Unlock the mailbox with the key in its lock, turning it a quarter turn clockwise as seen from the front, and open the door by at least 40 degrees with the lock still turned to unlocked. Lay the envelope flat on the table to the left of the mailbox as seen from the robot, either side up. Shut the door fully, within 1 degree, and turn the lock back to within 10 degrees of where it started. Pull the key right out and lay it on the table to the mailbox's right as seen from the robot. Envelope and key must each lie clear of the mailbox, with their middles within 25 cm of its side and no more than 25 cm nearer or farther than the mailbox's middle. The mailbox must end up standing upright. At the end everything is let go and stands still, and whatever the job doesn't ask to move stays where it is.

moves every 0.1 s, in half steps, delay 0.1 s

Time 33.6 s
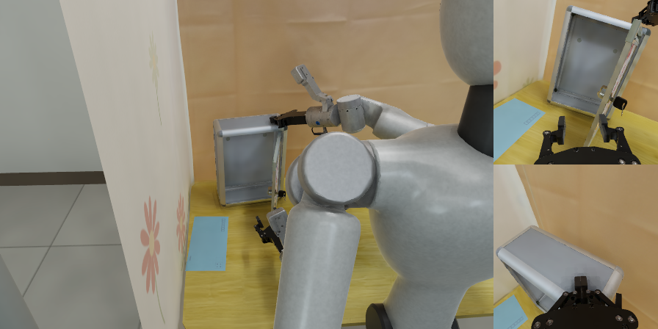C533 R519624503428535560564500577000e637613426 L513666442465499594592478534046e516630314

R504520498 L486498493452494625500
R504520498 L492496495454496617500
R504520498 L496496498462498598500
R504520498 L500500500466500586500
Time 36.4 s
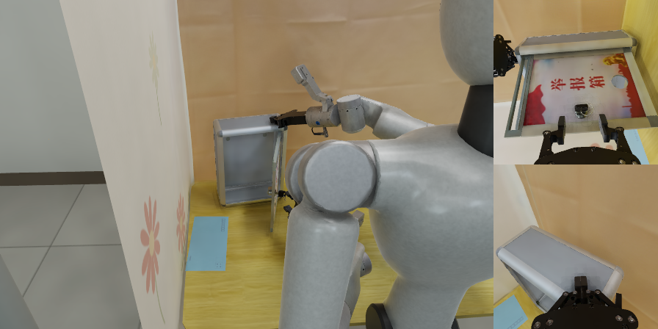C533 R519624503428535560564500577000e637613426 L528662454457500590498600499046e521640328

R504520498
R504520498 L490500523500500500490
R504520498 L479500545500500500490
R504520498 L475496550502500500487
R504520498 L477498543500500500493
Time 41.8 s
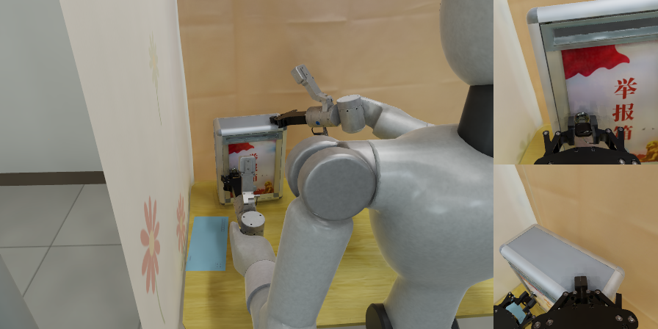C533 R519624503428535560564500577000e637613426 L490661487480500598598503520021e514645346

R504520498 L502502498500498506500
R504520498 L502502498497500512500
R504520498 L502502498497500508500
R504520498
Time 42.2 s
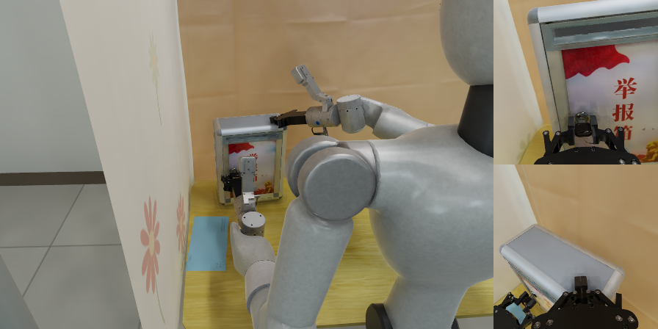C533 R519624503428535560564500577000e637613426 L490661487480499598598505520021e514645346

R504520498
R504520498
R504520498
R504520498
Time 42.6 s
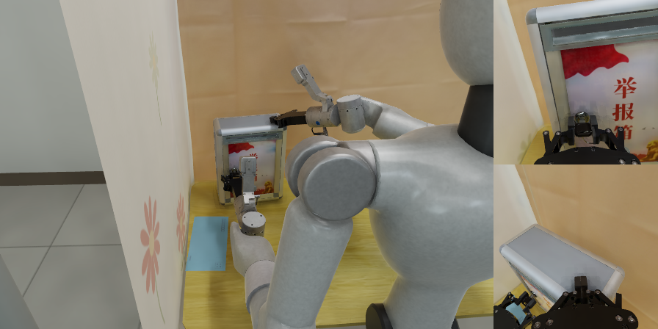C533 R519624503428535560564500577000e637613426 L490661487480499598598506520021e514645346

R504520498
R504520498
R504520498
R504520498
R504520498 L502500496500500500490
R504520498 L503500490
R504520498 L503500484
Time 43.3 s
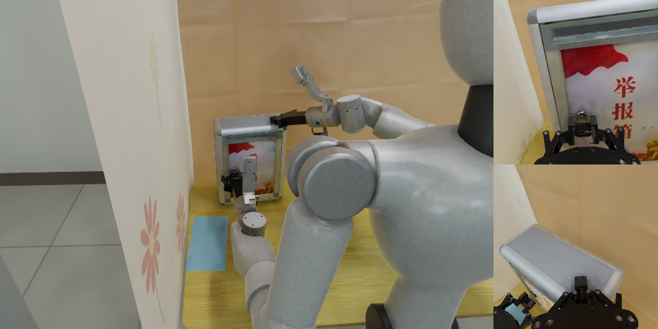C533 R519624503428535560564500577000e637613426 L490661486479499598598506521021e514644345

R504520498 L503500480
R504520498 L506500472
R504520498e508490507 L506500468
R506506494e509486509 L522506473496504500490
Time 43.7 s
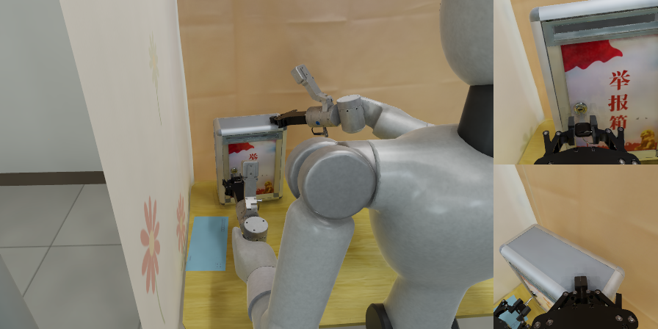C533 R519624503428535560564501577000e637613426 L492663481480501598598506520020e515643341

R508492495 L539506482492508499490
R515478491498500496540 L557514492488510499490
R517464489500502500540 L566516498488512499490
R515462489502504500540 L558512500490510497490
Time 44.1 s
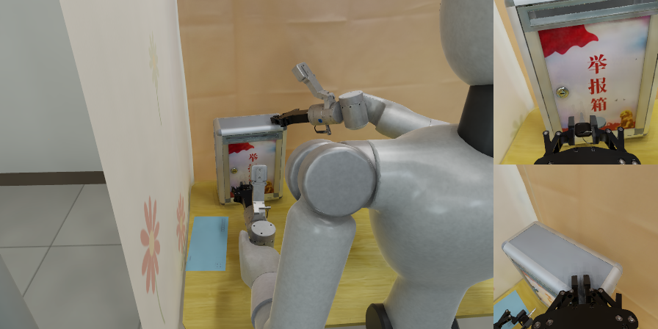C533 R521622502429538559564501577018e639611428 L500667478485509598599507514020e516642336

R523476481500506500522 L558510506490510497490
R532484472500508500509 L563512512490512497490
R536490470500510500500 L565510518490512497490
R538492466500510502500 L565508518490510499490
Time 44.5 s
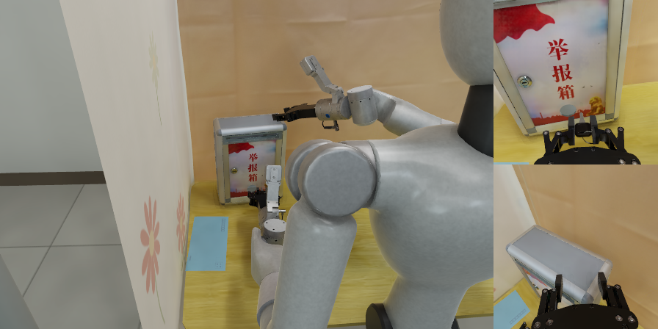C533 R527617498432537563568500573049e643613426 L513673478493520598600506506020e517642336

R540494465500510502500e529520484 L567508518490510497490
R540496465498512500500e527518484 L563508518490510497490
R534496472500510500500 L563508520492510497490e494508528
R526496474500506500500 L567510520490512497490e494508530
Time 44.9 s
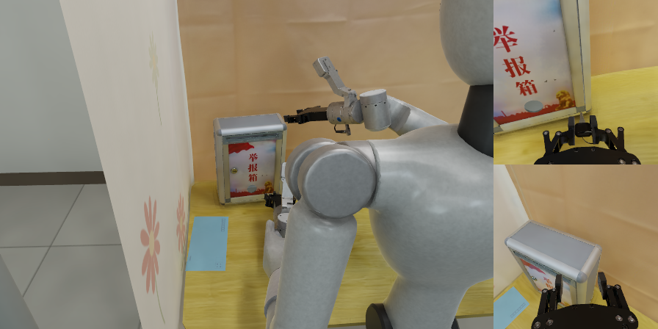C533 R535615491438537569574500567049e648617423 L526677480500529596600505499020e519644340

R525500480500506500500 L563514518488512499490
R515498487 L561518524490510499490
R504500496 L560522530490510497490
L548518527490510497490
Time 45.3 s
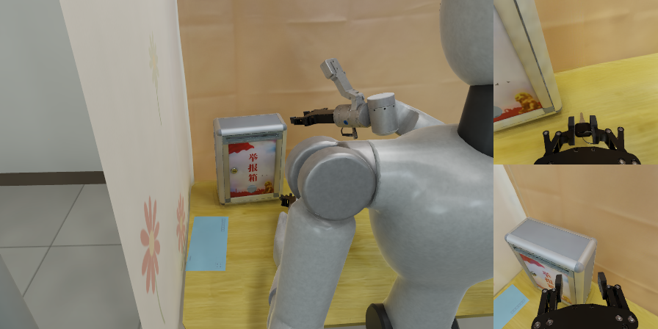C533 R538615488440537571576500565049e650619421 L539683483507538592600503491020e519645346

L540520537492508497490e493506552
L537530546492508497490e494506566
L522518537496506502490
L512514529498504500490
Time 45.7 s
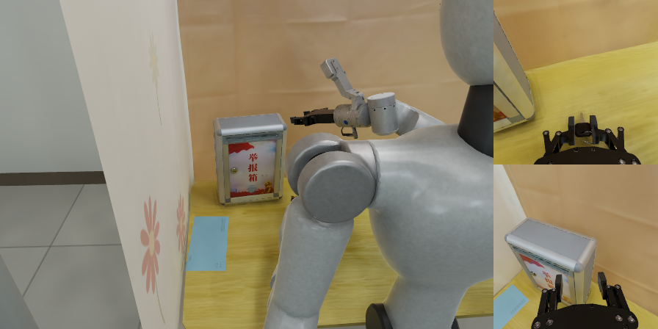C533 R539615488440537571576500565049e650619421 L548689489513545588599501485020e520647355

L512522527496504500490
L507516520
L503506514
L499502508e487498509
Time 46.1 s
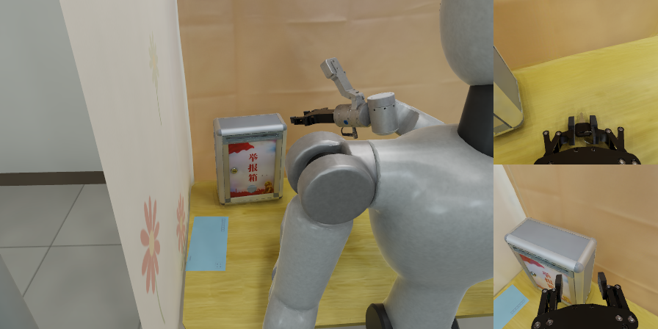C533 R538615488440537571576500565049e650619421 L550693493515548587598501483020e520647360

L500498506e486498507
L496498504502500500519
L496498504502500500519
L496496504502500500514
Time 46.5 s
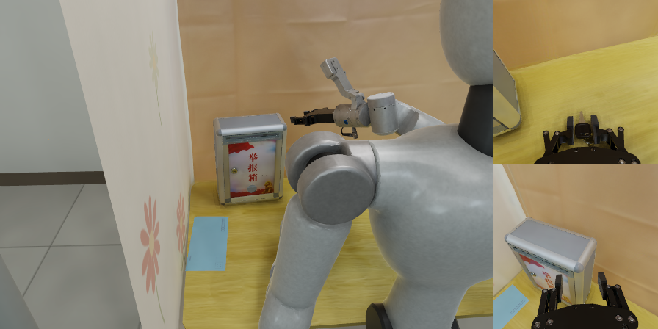C533 R538615488440537571576500565049e650619421 L550694493516547587598500482029e519647361

L496496506
L498496504
L498496504
L498498502
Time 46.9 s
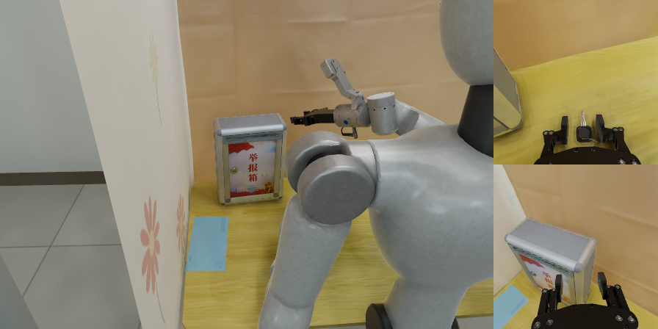C533 R538615488440537571576500565049e650619421 L550694493515547587598500482038e519647361

L498478498
L498466494
L500460494
L498478496
L498482496
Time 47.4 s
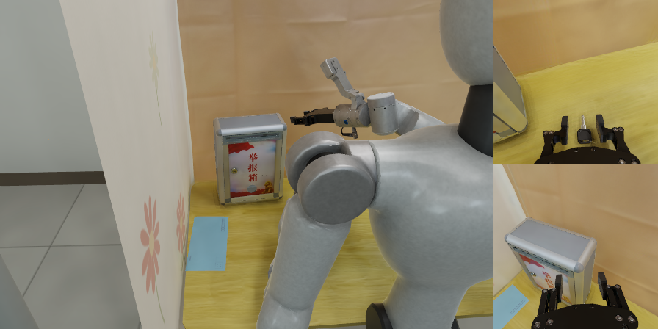C533 R538615488440537571576500565049e650619421 L550688493516547587598500482038e518647360

L498482494
L500480496
L500482496
L498482496e486498499
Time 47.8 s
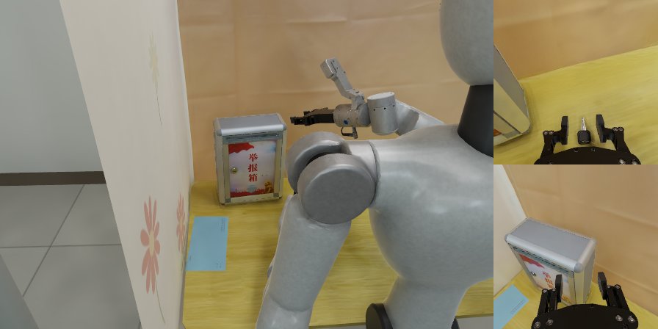C533 R538615488440537571576500565049e650619421 L550685492516547587598500482038e517647359

L498482496e486498499
L500482498
L502486498
L502494498
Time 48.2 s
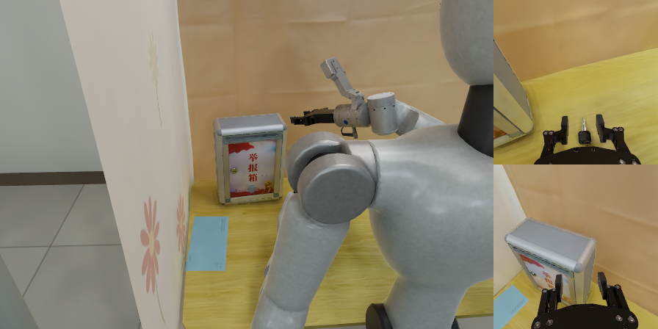C533 R538615488440537571576500565049e650619421 L549682492516547587598500482038e516646359

hold
hold
hold
hold
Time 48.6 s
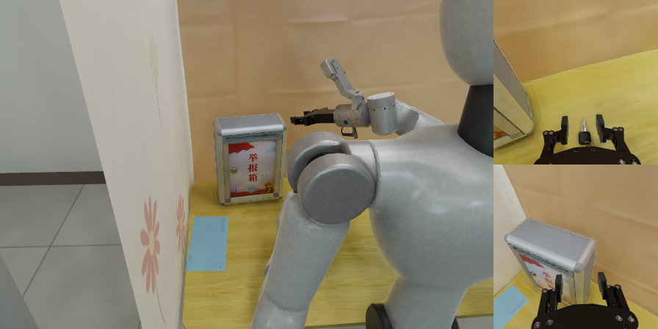C533 R538615488440537571576500565049e650619421 L549682492515547587598500482038e515646359

hold
hold
hold
hold
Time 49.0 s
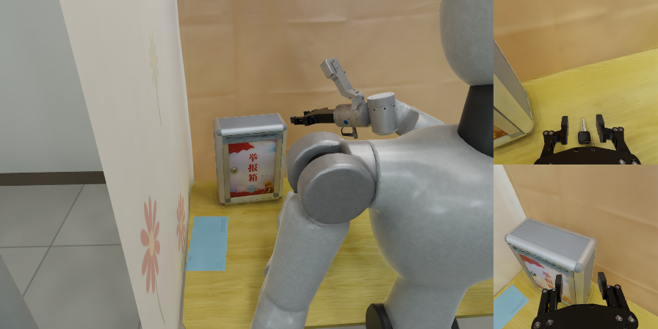C533 R538615488440537571576500565049e650619421 L549682491515547587598500482038e515646358

hold
hold
hold
hold
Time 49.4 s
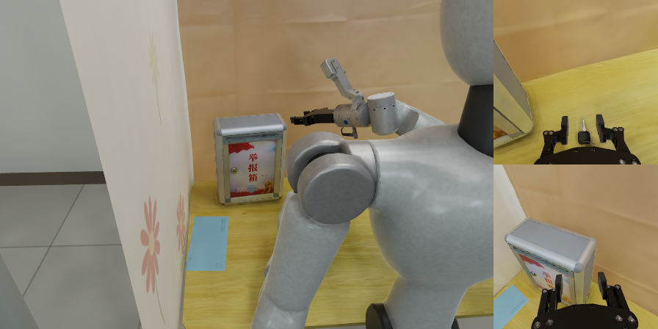C533 R538615488440537571576500565049e650619421 L549682491516547587598500482038e515646358

done
